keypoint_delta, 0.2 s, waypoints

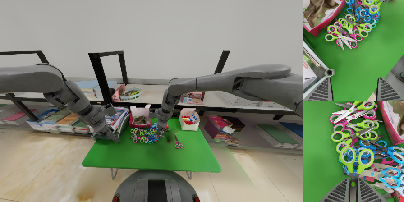R 41 552 414, -18 98 7, 27 -1 96, 12. L -229 458 329, 21 96 18, 64 0 -77, 82. Base. Camera 658, 0 54 84, 100 0 0

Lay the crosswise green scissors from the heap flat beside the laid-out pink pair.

R567500506516500490488500467 L500500501503501495497501502 B500500499
